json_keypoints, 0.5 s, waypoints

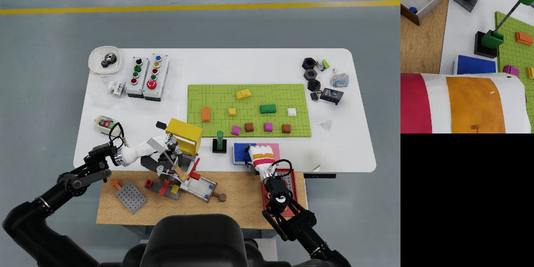R 438 -178 55, 24 65 -72, 93 5 36, 34, tips -71 109 181, -80 172 201, -69 120 145, -87 120 134, -108 124 127. L 295 54 346, -72 -70 -2, 66 -69 28, 16, tips -1 144 169, 5 186 182, 17 144 132, 32 153 122, 53 161 116. Camera 19 -29 1207, 41 2 -91, 2 -100 -2
{"right": {"points": [408.3, -256.1, 141.3, 412.4, -179.1, 45.4, 462.8, -176.5, 65.0], "thumb": [-71.1, 109.4, 181.4], "index": [-80.2, 172.0, 200.7], "middle": [-69.2, 119.9, 144.6], "ring": [-87.2, 119.6, 134.3], "little": [-108.0, 124.3, 126.6]}, "left": {"points": [381.7, 137.7, 347.9, 307.4, 41.8, 350.8, 283.6, 66.6, 340.7], "thumb": [-0.8, 144.3, 169.3], "index": [5.3, 186.2, 182.3], "middle": [16.6, 143.7, 131.8], "ring": [32.3, 152.7, 122.4], "little": [53.1, 161.3, 116.1]}}

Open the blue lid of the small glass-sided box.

{"right": {"points": [408.0, -255.9, 141.1, 409.5, -179.0, 44.2, 465.4, -176.1, 65.9], "thumb": [-71.0, 109.9, 181.3], "index": [-80.1, 171.2, 200.6]}, "left": {"points": [377.0, 120.2, 341.6, 294.7, 33.2, 354.0, 281.2, 47.4, 347.7], "thumb": [-0.8, 144.2, 169.3], "index": [5.3, 186.1, 182.3], "ring": [32.3, 152.7, 122.3]}}
